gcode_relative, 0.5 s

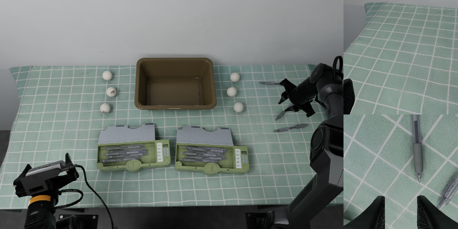R 400 -413 97, 11 9 -99, -82 -55 -15, 26. L 178 348 182, 86 29 -43, 30 -95 -5, 99. Camera 4 12 871, 42 -2 -91, -2 -100 1

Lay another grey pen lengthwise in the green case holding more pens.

T1 G91 G1 X14.5 Y-25.6 Z-0.8 A-0.3 B-1.6 C3.2 S27.0
T2 G91 G1 X0.0 Y0.0 Z0.0 A0.0 B0.0 C0.0 S99.8
